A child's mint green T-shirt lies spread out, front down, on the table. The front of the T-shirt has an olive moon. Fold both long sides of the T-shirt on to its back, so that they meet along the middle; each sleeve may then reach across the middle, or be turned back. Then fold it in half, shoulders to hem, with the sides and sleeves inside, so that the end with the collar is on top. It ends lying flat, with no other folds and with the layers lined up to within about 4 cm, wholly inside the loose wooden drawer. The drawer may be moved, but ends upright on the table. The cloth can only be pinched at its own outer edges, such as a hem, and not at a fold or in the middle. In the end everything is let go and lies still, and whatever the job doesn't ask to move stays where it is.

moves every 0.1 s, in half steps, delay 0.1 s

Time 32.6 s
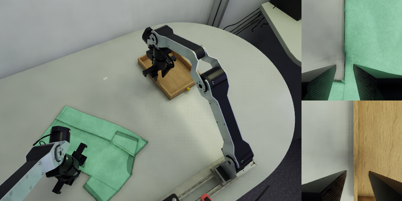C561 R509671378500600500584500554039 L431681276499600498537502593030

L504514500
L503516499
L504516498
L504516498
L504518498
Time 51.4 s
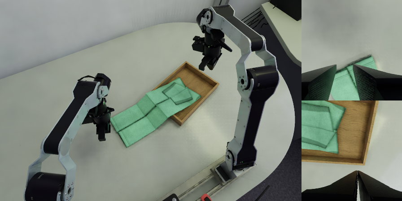C561 R564649373524597497561488578000 L455670314500600492488508599029

hold
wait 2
R491516492501500505514
R482530487502500513508
R471550474499500518518
R465558469500500521513
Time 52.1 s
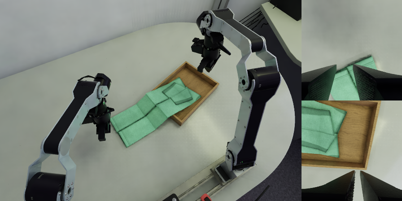C561 R562653373518598499562489578011 L455670314500600492488508599029

R465562464500500521509
R469560469499500518511
R476554473499500513510
R482546478500500509505
R485538482499500506500
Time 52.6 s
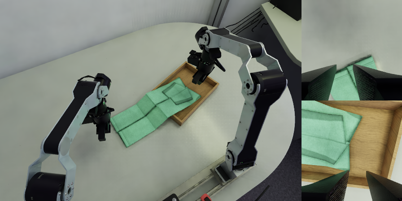C561 R556667368504600501563497578030 L455670314500600492488508599029

R486530485499502506500
R489520487
R493518489
R492516493
R492518493
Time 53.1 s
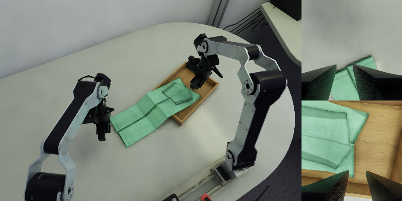C561 R554672367501600501563498578030 L455670314500600492488508599029

R492518493
R493520492
R493518492
R493512492
R495506493
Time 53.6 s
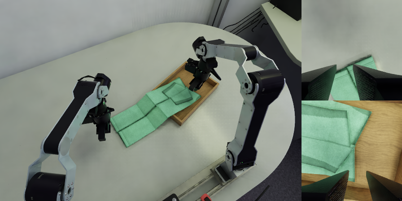C561 R553675367501600502563498578030 L455670314500600492488508599029

R496504495
R496504495
R496502495
R497502494
R496502495
R498502496
hold
